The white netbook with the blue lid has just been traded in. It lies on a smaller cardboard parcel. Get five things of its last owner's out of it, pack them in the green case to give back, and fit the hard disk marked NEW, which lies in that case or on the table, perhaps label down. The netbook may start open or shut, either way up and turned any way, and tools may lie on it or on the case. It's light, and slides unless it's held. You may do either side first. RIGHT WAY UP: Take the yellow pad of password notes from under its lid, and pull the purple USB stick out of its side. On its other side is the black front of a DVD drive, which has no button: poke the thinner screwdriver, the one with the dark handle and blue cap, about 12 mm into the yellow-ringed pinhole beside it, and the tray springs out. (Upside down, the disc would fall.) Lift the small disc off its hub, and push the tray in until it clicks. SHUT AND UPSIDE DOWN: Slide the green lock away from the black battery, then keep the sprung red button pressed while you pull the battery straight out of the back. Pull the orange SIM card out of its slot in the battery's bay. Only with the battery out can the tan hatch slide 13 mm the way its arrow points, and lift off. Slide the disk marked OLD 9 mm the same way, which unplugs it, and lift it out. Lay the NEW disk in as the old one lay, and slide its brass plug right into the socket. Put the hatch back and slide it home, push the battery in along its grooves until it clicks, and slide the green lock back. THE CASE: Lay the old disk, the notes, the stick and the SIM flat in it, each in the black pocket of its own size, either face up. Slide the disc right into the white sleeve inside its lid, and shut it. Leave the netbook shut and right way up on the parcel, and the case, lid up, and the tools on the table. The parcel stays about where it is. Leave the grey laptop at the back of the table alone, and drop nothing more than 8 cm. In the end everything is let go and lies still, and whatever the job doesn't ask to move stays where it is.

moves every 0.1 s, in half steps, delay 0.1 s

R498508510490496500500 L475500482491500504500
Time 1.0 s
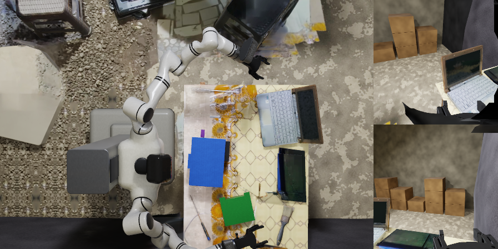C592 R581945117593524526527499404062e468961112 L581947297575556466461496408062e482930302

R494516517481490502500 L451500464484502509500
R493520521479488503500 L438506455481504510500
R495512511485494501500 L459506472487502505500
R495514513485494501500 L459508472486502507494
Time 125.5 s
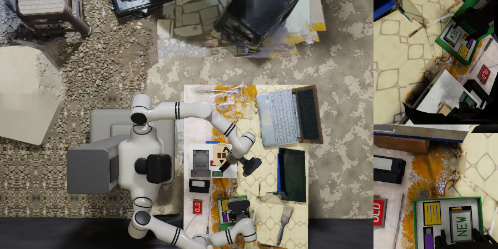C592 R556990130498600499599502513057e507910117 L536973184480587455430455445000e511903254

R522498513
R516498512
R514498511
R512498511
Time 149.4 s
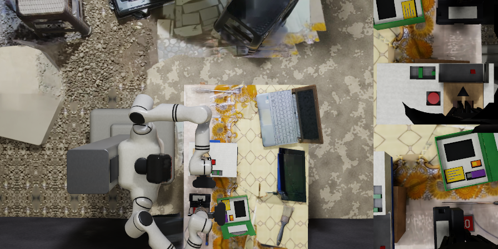C592 R509980141500600500497500400022e491904093 L510979197500600500400500502006e510892250

L500502500500500500505
L497500495
L499500496
L499500496
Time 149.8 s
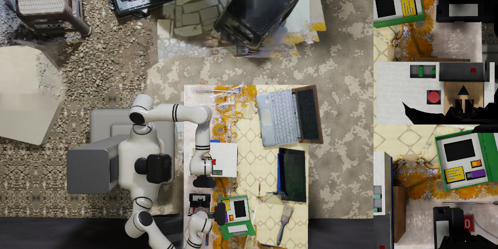C592 R509980141500600500497500400022e491904093 L511979198500600500400500502013e510892250

L499480496
L499462496
R500494529 L513462497488500499500
R499486559 L527472500478500499500
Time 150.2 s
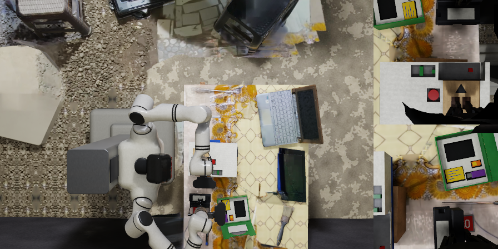C592 R509980142500600500497500400022e492904094 L510975198500600499400500503013e509890251

R498486561 L528482504480496499500
R497486557 L528492502477496501500
R498488555 L528500502475498501500
R498488555 L529502507477496501500
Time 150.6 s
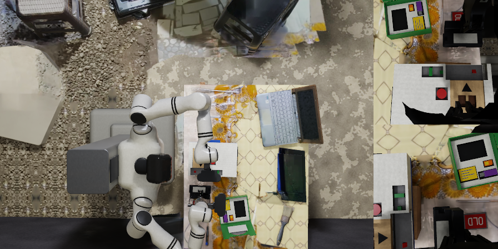C592 R509977154500600500496500400022e499902102 L515972198500599483400500503013e509891263

R499492533 L518500502485498501500
R499498512 L520502501482498500494
L525500498476500499494
L529502507475496501500
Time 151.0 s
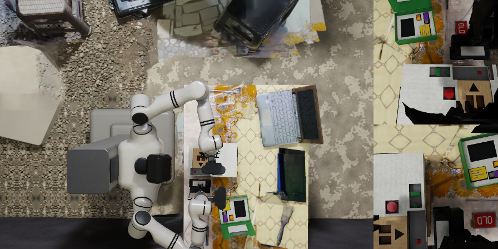C592 R509976160500600501497501400022e503902108 L520972199499595470400500502008e507895274

L518500502485496501500
L512502503489498502495
L513498497486500499495
L518500502485496501500
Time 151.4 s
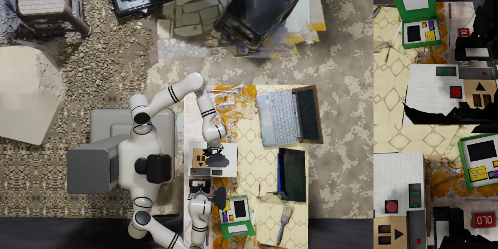C592 R509976160500600500497500400022e503902108 L523973200500592460400500502000e504900282

L516500500485498501500
L516500500485498501500
L515500499488498499500
L510498500494498501500
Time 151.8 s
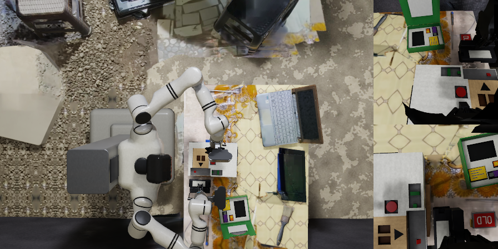C592 R509976159500600500497500400022e503902108 L526973200500588452400500501000e502904286

L505498497
L503496497e500510500
L501498496
hold
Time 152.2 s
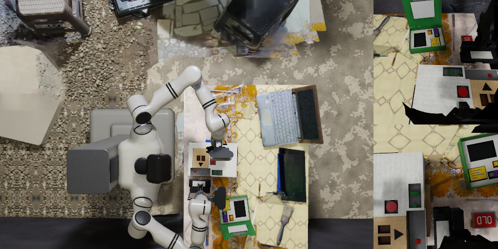C592 R509976159500600500497500400022e503902108 L527973200500587450400500500000e501905287

hold
L501498496
L501498496
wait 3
R500500510 L502510490
R500502518500502500490 L501520486
R500502518 L499518487
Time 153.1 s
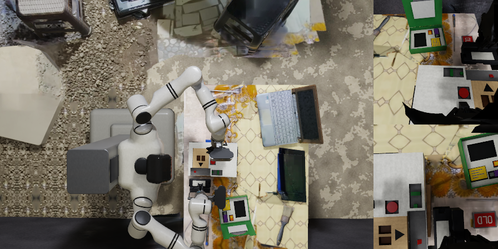C592 R509976160500600500497500400022e504902109 L527974199500587450400500500000e502907287

R499500514 L499512494
R499500514 L500510498
R501500515 L500510502
R501500515 L500508502
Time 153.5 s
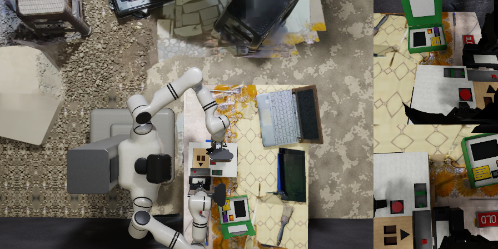C592 R509976163500600500496500400022e505902112 L527976198500587450400500500000e502908286

R501500515 L499508504
R501500515 L499512506
R500500516 L499512506
R499500520 L498510508
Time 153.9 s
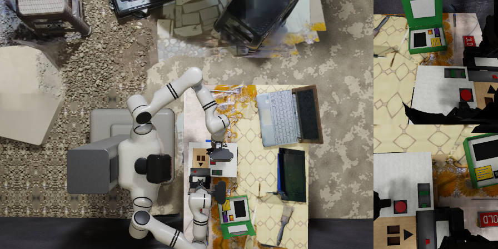C592 R509976165500600499496499400022e506902114 L528977198500586449400500500000e502909286

R500500518 L498510508
R500500518 L498510508
R500502516 L498510508
R501502515 L498510508
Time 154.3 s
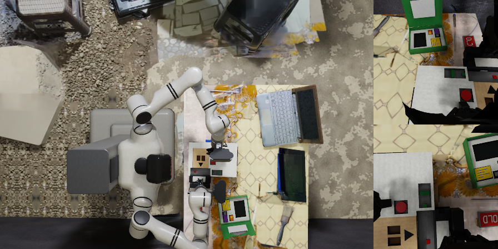C592 R509976165500600498496498400022e507901116 L528977198500586449400500500000e502909286

R499500506 L498510508
L498510508
L498510508
L498510508
L498510508
L498510508
L498510508
L498510508
L498510508
R502500511 L498510508
R501500521 L498510508
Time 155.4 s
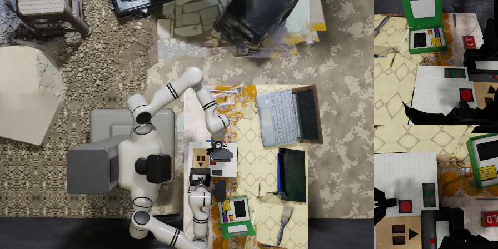C592 R509976167500600500496500400022e507902116 L528977198500586449400500500000e502909286

R500500527 L498510508
R502500529 L498510508
R502500529 L498510508
R501500525 L498510508
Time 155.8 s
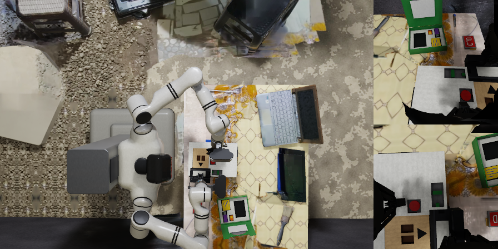C592 R509976172500600500496500400022e508901121 L528977198500586449400500500000e502909286

R500500518 L498510508
R501500513 L498510508
R501500513 L498510508
R501500504 L498510508
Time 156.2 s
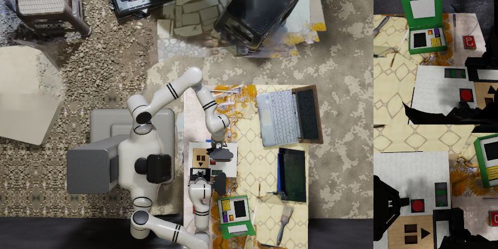C592 R509976174500600499496499400022e509901123 L528977198500586449400500500000e502909286

R500500498 L496510507
R501500494 L496510507
R501500496 L498510508
L498510508
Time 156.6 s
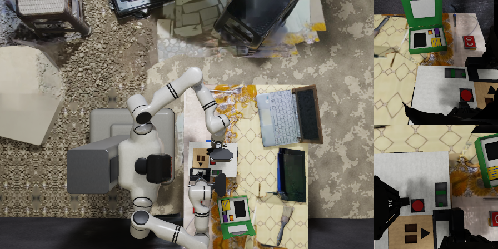C592 R509976173500600500497500400022e509901122 L528977198500586449400500500000e502909286

L498510508
R502500502 L496510507
R500500508 L496510507
R500500508 L498510508
R501500506 L498510508
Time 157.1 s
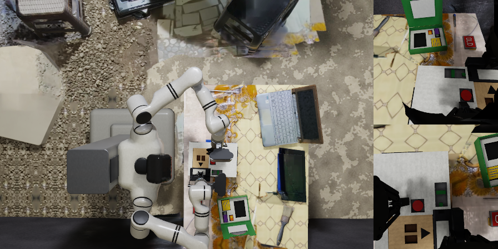C592 R509976173500600500496500400022e509901122 L528977198500586449400500500000e502909286

R501500506 L498510508
R501500506 L498510508
R501500506 L496510507
R501500504 L496510507
R501500504 L498510508
R501500504 L498510508
R501500504 L496510507
R501500504 L496510507
R501500504 L498510508
R501500504 L498510508
R501500504 L498510508
R501500504 L498500510
R501500504 L497490514
R501500504 L496482516
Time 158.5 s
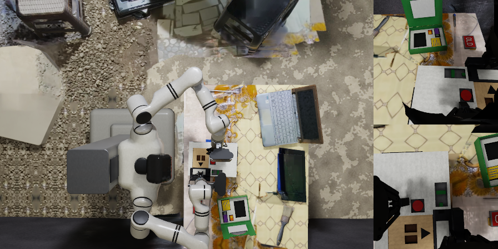C592 R509976174500600500496500400022e509901123 L527976199500586450400500500000e502908287

R501500496 L502474509
R500500500 L501484506
R501500506 L502494502
R501500513
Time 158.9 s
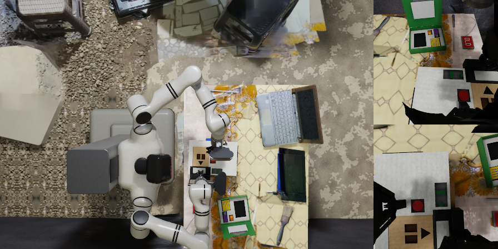C592 R509976175500600501496501400022e509901124 L527973200500587450400500500000e501906287

R501500513
R499502506498500500515
R500502500498500500515
R501500496498500500513
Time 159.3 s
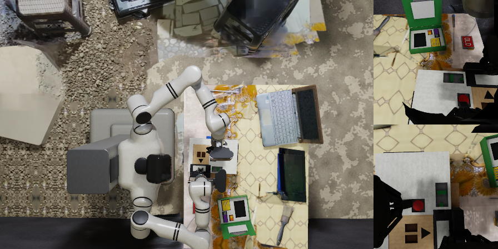C592 R509976178500600501496501400028e510901126 L527973200500587450400500500000e501906287

R499500494
R499500494
R499500494
R499500494
R499482494
R499462494
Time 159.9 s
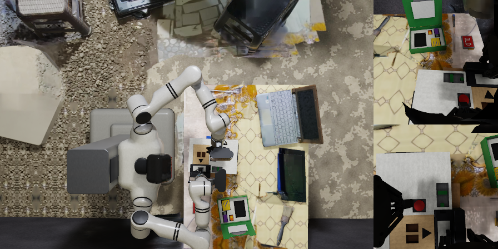C592 R509975178500600500497500400036e510901126 L527973200500587450400500500000e501906287

R500456471498488500509
R499460449498474500509
R500476430498470500519
R498490426498468500515
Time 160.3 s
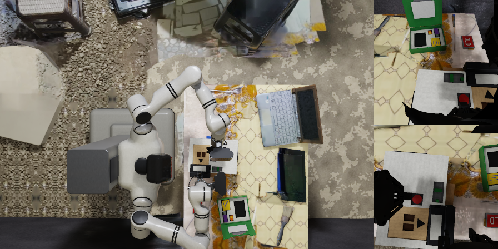C592 R509968174500600500507500400043e509897123 L527973200500587450400500500000e501906287

R498502430498466502509
R498506438498466502500
R498514446498468502500
R497518452500468502500
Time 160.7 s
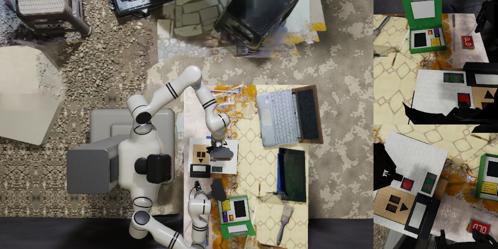C592 R509967161500600500537500407057e504898111 L527973200500587450400500500000e501906287

R497522458500466500500e476510460
R497524460498466500500e478510462
R498526465498466500500 L503484486508500500515
R497528467498466500500 L507468471516502500515
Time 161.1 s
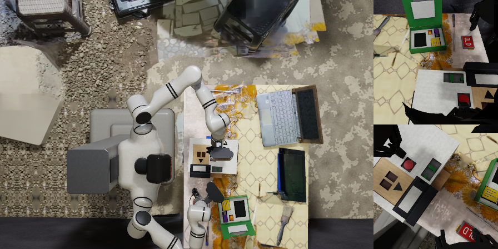C592 R509971154500600500557500418057e501901104 L527973200500587450400500500000e501906287

R499530469500468502500 L508464455517506496513
R498532471500468502500 L504474454519506498500
R496532472500466500500 L506492456521506499500
R494532472500464500500 L504508454520506501500
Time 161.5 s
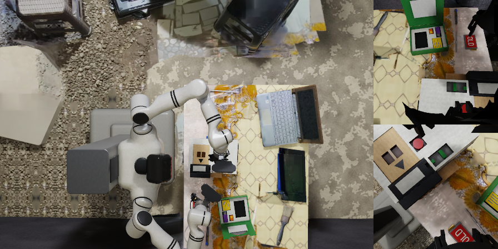C592 R509977148500600500579500439057e497906099 L530967193500593463400501501014e508898271

R496532472498466502500 L502524455520504501500
R498532473498468502500 L502532453520504501500
R496534474500466502500 L498522471512504501500
R494534472500466500500 L493510486
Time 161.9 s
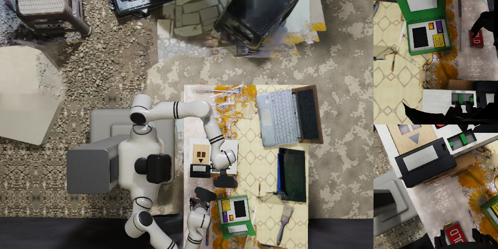C592 R509983144500600500593500462057e493910095 L531971186499597476400500503014e510895254

R494530474500470500500
R495526476498474502500
R497522479498480502500
R495512487500490502500
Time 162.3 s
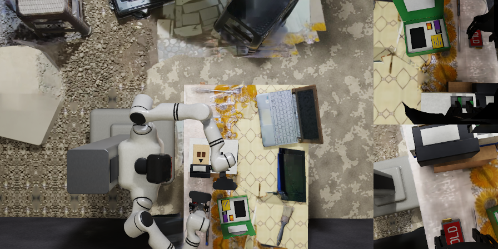C592 R508989140501600500599499484057e489913091 L531972185499597477400500504014e511896252

R494510488500492502500
R497512487500488500500
R497514485498488500500
R495514485498488502500
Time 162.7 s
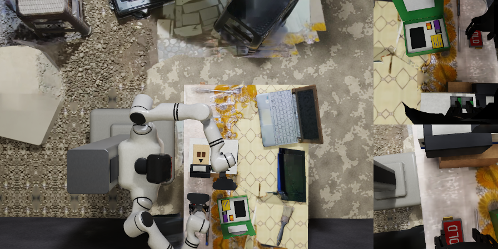C592 R508991138501600501600499492057e487915090 L531972185499597477400500504014e511896251

R497512487500486502500
R496510491500492502500
R495506493
R497502495
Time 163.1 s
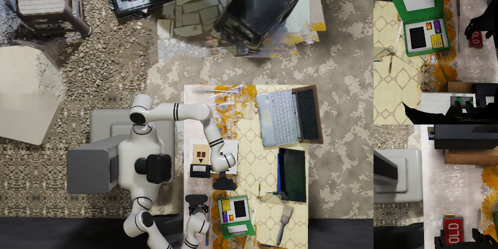C592 R508993137500600500600500500057e486916089 L531972185499597477400500504014e511896251

R497502495
R497502495
R497502495
R497502495
R497502495
R497500497
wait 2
R496514491 L500516500500502500500
R491528484 L500532498
R492530488 L498534498
R497524497 L497524493
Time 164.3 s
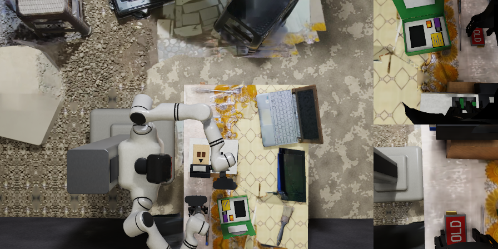C592 R507996134500600500600500500057e484917088 L531976185499597477400500505014e511898251

R500520502 L493512496500502500496
R500518502 L488504499
R500510502500502500476 L485500501
R500504502500502500476 L483500502
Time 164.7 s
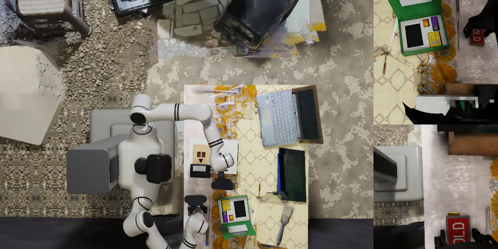C592 R507999134500600500600500500057e483919088 L530978184499597477400500505012e511899251

R500502502500500500484 L491500502
R500502502500500500487 L502498502
R500502500500500500487 L505482505
R500502500500500500487 L504464509
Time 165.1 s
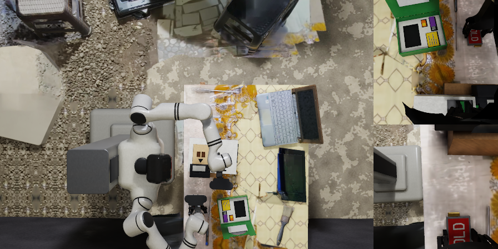C592 R507999134500600500600500499048e483919088 L528978184499597477400500506012e511899252

R500482502 L503470505
R500462502 L503488503
R527452500500496498490
R552454496
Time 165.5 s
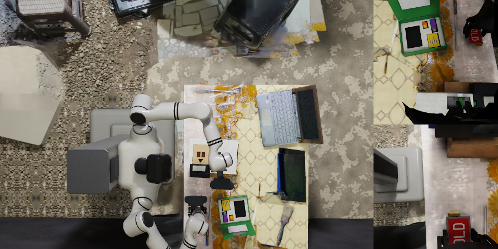C592 R507997134499600500600501499048e484918088 L528974185499597477400500505011e511897253

R558460497500496498490
R560468499
R566476499500496498490
R572476500500494498490
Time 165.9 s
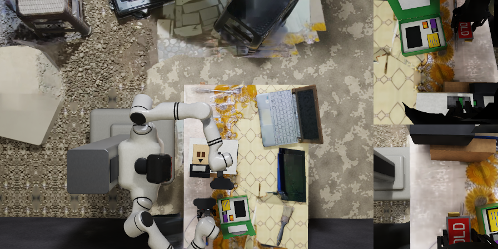C592 R519989133500600500600500502048e489912091 L528974185499597477400500505011e511897253

R541486501
R542492503498496498490
R558496499498494500490
R576492501500494498490
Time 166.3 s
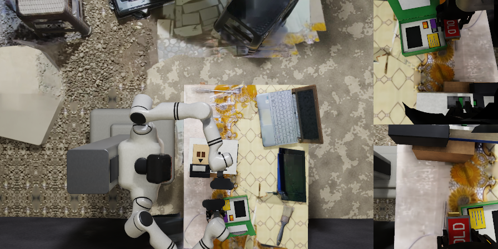C592 R530986132501600500600499506048e493911095 L528974185499597477400500505011e511897253

R544494504
R544502504500496498490
R559510501500494498490e526512537
R569510503e531510544
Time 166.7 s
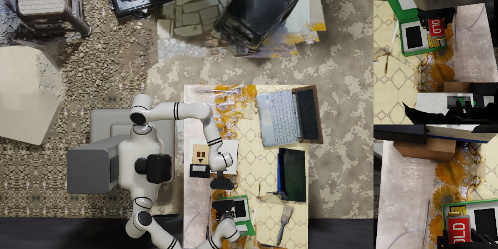C592 R539986132501600500600499508048e498910100 L528974185499597477400500505011e511897253

R541506507500496500490
R536506506
R536508504500496498490
R534506504
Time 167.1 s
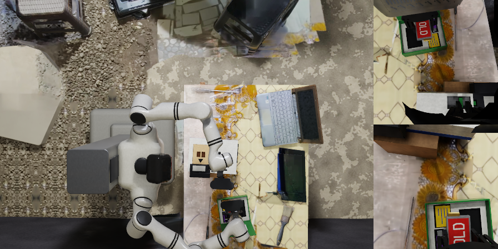C592 R551988131502600500599498511048e503911108 L528974185499597477400500505011e511897253

R528504504
R524504503500498500490
R519504504
R518502504
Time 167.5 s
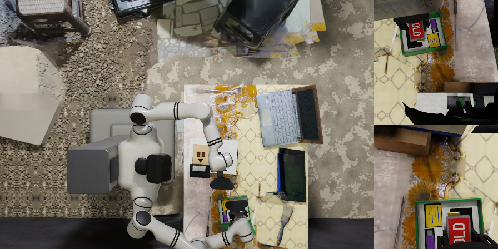C592 R555989131502600500599498512048e505911112 L528974185499597477400500505011e511897253

R518502504500496498490
R516502504
R516502504
R509500504
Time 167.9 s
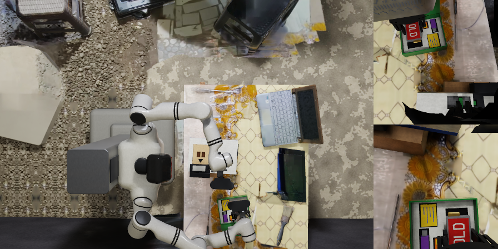C592 R559990131502600500599498513048e506911115 L528974185499597477400500505011e511897253

R505498505
hold
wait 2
R502514502 L500492529494504488504
R502528500 L499482557488510479500
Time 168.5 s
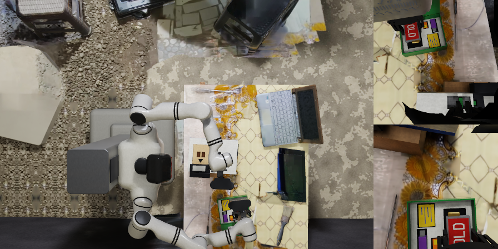C592 R559990131503600500599497513048e507911116 L528974185499597477400500505011e511897253

R500526498 L506484555492506482500
R498518498 L512490556490504481510
R500514498 L504492563487510476509
R498512498 L506498565490506479506
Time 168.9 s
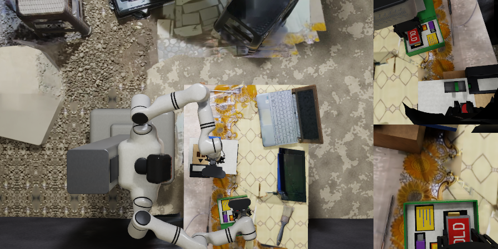C592 R560995132503600500599497514048e507913117 L527971196511594469402516513020e507895273

R498512498 L506496563488506479509
R498512498 L503494566485510476509
R498510498 L506498565490504481506
R500506498500500500514 L506498565490504479509e423520585
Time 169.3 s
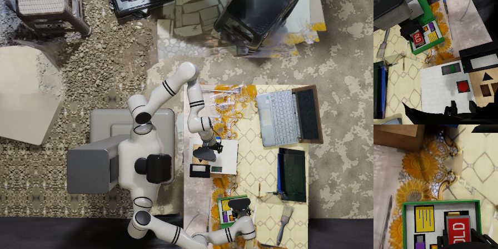C592 R560996132503600500599497514048e507914117 L527970207522589460407531518030e498896291

R500502500500500500508 L503494568487510475509e397524591
R498502498500500500506 L499504567489504483506
R498502500 L499502566489502483509
L497498569486508478509
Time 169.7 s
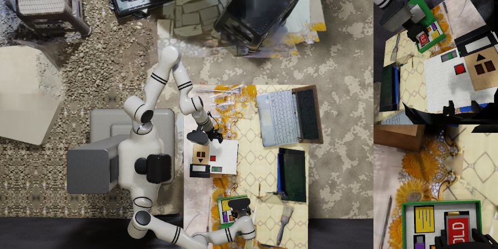C592 R560997132503600500599497514056e507914117 L528968220534580451415549521040e477900308

L496504565489504483506
R500482498 L496506565487500485509
R500464498 L495498567486508480509
R502462500 L496506565486500489506
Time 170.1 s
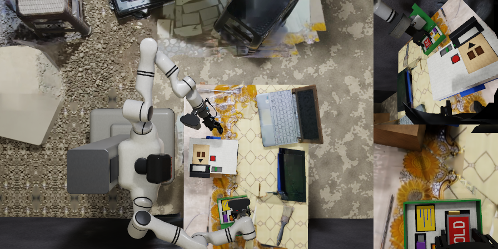C592 R559995131503600500599497514056e507913116 L529967232542570442428564524052e455904316

R499452494503500497489 L491504547484500488500e417574495
R495436485508502494489 L491502541486506482500
R495434476508502492493 L491504541483504484500
R491438469508502492476 L488504526483504484500
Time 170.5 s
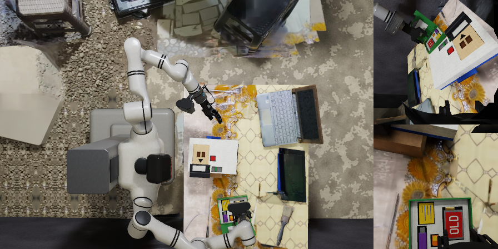C592 R559984130506600504599494514046e505909111 L528967243548559435438575523055e438917315

R489436469510502490477 L485506513484504480500
R489438467510504490484 L486508507484504480500
R490438465509504490474 L483510494484502480500
R489436467511502488477 L480512481486502478500
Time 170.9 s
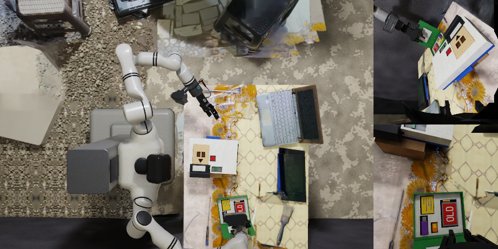C592 R558972125513599511598486513018e499904101 L525969246552546428451585518055e428931309

R491438467510502490488 L479514477486502478500
R491452457508502492500 L474518463487502476500
R492460453506502493500 L469522448486502472500
R493476459503504495500 L475518455486500478500
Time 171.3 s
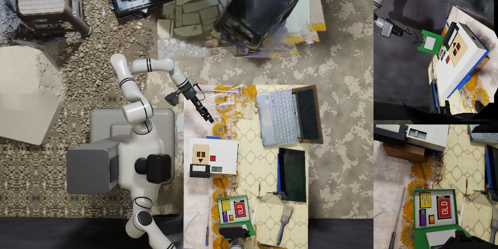C592 R556960118520596517597478511000e492900094 L520973240556530423468594514055e420943298

R497490467e490504490 L477516458486500480500
R500502465e497508495 L475518455489502477500
R497508467 L475516455488500481500
R498506483 L487506475492498490500e493526451
